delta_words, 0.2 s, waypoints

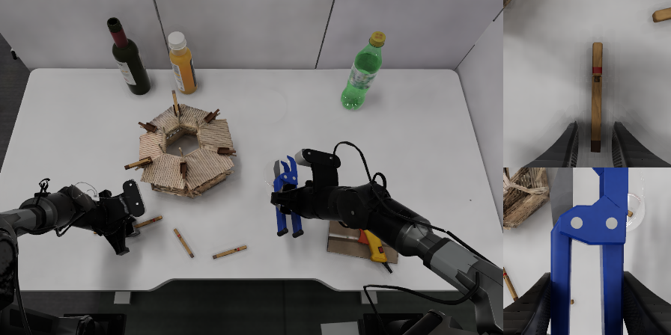R 76 720 261, -44 83 34, 89 46 4, 46. L -268 845 240, 24 97 11, 39 1 -92, 24. Camera 859, 0 91 42, 100 0 0

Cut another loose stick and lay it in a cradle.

R right 0 tipaway 0 close 1 L right 0 close 1
